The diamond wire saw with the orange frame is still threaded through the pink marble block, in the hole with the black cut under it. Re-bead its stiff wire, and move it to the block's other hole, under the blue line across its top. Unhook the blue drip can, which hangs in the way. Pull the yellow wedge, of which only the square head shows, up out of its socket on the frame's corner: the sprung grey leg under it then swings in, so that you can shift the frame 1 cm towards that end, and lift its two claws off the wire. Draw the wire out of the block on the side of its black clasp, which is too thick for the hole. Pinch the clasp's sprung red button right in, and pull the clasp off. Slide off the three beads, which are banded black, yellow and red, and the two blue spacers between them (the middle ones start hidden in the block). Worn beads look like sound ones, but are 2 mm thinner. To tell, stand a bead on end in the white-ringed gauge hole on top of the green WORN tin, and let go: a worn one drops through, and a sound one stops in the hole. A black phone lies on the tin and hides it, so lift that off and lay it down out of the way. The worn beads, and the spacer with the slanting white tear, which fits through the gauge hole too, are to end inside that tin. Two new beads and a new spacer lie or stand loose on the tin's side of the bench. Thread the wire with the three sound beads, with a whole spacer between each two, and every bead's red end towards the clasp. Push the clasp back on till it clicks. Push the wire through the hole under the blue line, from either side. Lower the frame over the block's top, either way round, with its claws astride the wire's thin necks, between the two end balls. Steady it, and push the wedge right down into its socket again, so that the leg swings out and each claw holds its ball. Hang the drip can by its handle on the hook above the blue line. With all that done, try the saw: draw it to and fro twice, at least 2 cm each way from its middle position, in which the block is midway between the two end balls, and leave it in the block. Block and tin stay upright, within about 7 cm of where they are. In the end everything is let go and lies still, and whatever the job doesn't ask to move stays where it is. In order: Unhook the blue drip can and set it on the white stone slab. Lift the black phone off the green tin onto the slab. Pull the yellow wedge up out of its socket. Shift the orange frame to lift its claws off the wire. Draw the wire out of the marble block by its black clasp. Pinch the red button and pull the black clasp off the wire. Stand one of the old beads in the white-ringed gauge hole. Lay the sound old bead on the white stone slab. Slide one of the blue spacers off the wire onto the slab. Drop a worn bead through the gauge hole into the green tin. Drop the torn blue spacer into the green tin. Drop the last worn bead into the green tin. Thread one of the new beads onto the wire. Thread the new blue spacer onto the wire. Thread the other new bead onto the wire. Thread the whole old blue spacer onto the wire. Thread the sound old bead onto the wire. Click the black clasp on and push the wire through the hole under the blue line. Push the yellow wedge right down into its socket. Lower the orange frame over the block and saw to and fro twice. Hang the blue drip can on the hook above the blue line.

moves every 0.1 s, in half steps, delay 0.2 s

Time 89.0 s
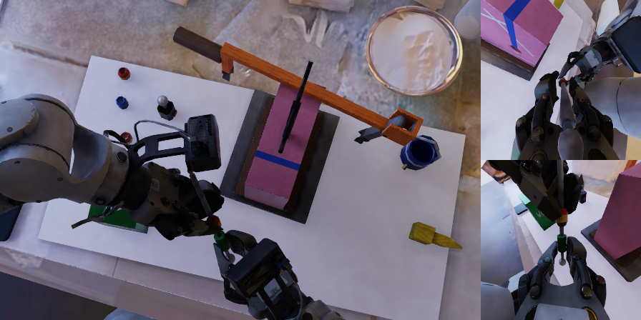C579 R491696262433531568574518564016e599633206 L492683266574561473510450414024e375632251

hold
hold
hold
hold
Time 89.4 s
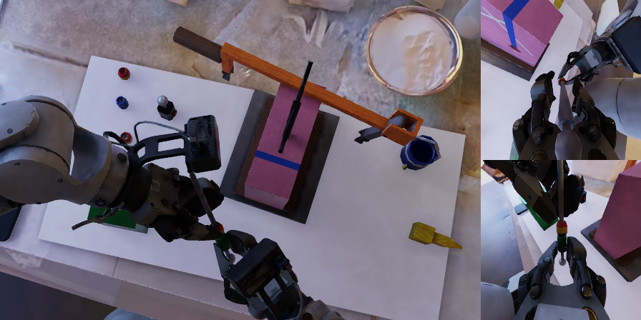C579 R492696262434531568574518564016e599633206 L492683266575561474510450414032e374631250

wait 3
L494484509
L487468517
L468470514
L450480505
L438488526513508506500
L436490551529514511500
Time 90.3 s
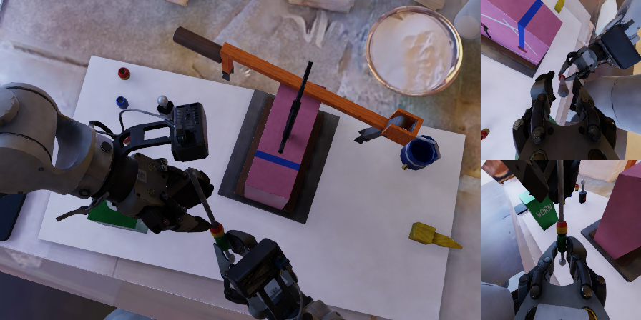C579 R492696262434531568574518564016e599633206 L488678269575561474510451414032e372626251

L438504591539516511500
L438518613543518510500
L425538608539512511500
L415550587532510508500e493498487
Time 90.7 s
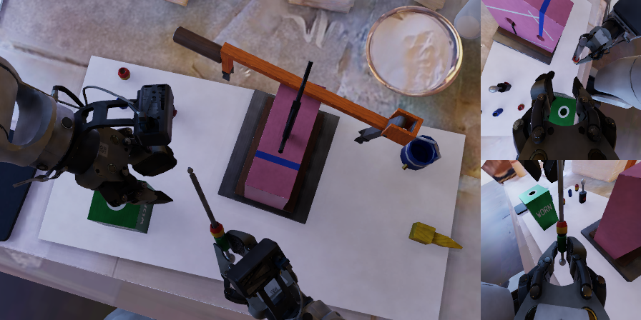C579 R492696262434531568574518564016e599633206 L475678281568571480502471404032e368616250

L395566558523506512500e486486478
L390570541518502511500
L394564522512502510500
L404558510506500511500
